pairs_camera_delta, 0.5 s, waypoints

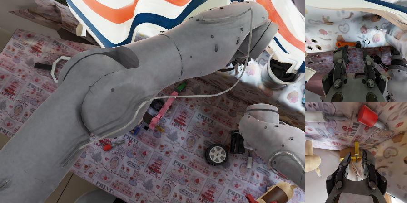R 376 122 981, 50 25 83, 9 -97 24, 33. L 198 -118 879, 9 7 99, 83 54 -11, 41. Camera 1030, 0 -23 -97

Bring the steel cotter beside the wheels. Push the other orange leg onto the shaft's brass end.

R: position x=+6 y=+3 z=+9 rotation rx=+0.1 ry=+0.1 rz=+0.1 grip=+1 | L: position x=+7 y=+5 z=+9 rotation rx=-0.6 ry=+0.4 rz=-0.5 grip=+1
